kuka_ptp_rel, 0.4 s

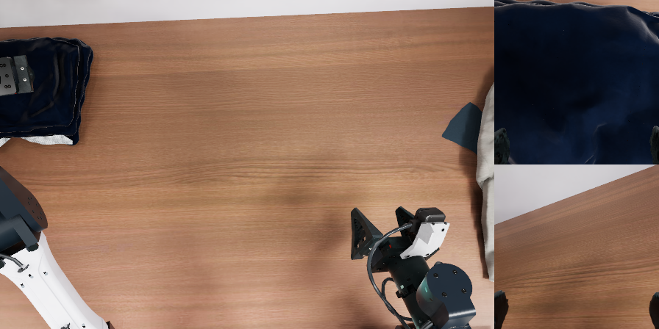R joints 7 1 6 -21 -6 22, 223 -204 153, 94 21 -28, 9 -92 -39, 91. L joints 26 139 129 -49 13 19, 547 486 122, 55 3 -83, 8 -100 2, 91. Camera 34 23 910, 36 -1 -93, -5 -100 -1

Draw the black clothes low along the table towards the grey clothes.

L: PTP_REL {A1 0.07, A2 0.30, A3 -4.14, A4 4.64, A5 0.05, A6 0.07}
